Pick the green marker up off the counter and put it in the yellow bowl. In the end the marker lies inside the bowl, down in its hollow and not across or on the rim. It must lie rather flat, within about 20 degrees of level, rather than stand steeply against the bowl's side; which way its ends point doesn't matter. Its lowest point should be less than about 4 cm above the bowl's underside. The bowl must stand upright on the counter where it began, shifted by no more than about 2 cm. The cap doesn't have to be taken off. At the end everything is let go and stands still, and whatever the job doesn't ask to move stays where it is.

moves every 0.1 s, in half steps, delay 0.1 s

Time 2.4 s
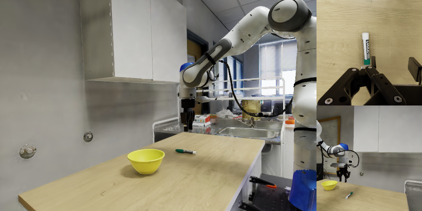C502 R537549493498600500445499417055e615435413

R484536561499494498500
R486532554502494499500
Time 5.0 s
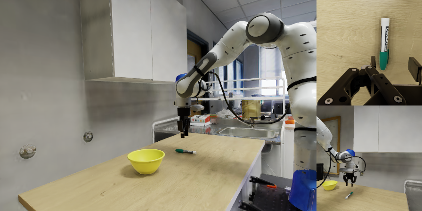C502 R535561506499600500449500414055e605441425

R509576495
R509568495
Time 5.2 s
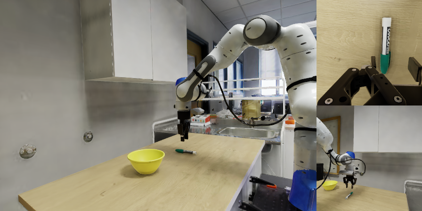C502 R535567506500600500449499414055e603442427

R509556495
R507546496
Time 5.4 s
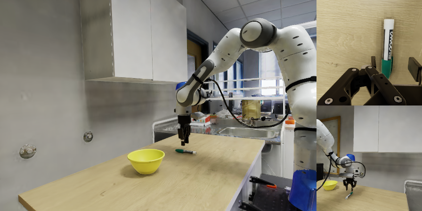C502 R535572506500600500449499414055e601444429

R508540493
R507532494
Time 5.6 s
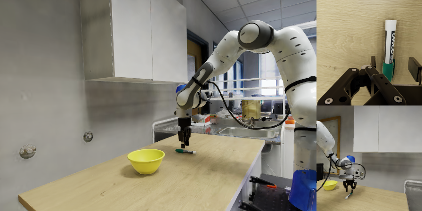C502 R535575506500600500449500414055e600445430

R507526494
R507522494
